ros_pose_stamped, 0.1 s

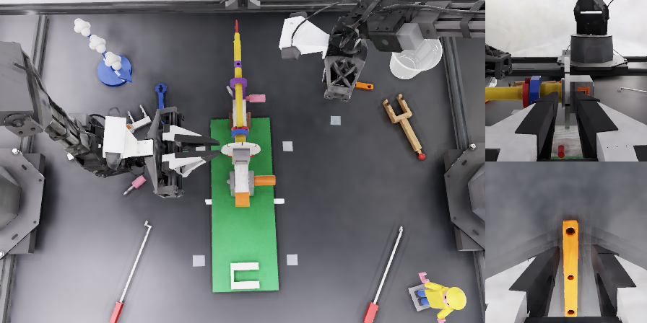R 253 -190 20, 5 0 -100, 98 -20 4, 24. L 72 49 112, 3 -97 22, -100 -3 0, 12. Camera -156 -7 800, 29 1 -96, -1 -100 -1
right_pose: {position: {x: 0.2532, y: -0.1900, z: 0.0196}, orientation: {x: 0.773, y: 0.634, z: 0.019, w: 0.013}}
right_gripper: {position: 0.0237}
left_pose: {position: {x: 0.0719, y: 0.0491, z: 0.1122}, orientation: {x: 0.446, y: -0.435, z: 0.560, w: 0.546}}
left_gripper: {position: 0.0123}

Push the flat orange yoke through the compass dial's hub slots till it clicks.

right_pose: {position: {x: 0.2511, y: -0.1939, z: 0.0098}, orientation: {x: 0.774, y: 0.633, z: 0.013, w: 0.014}}
right_gripper: {position: 0.0250}
left_pose: {position: {x: 0.0716, y: 0.0490, z: 0.1119}, orientation: {x: 0.446, y: -0.435, z: 0.559, w: 0.547}}
left_gripper: {position: 0.0134}
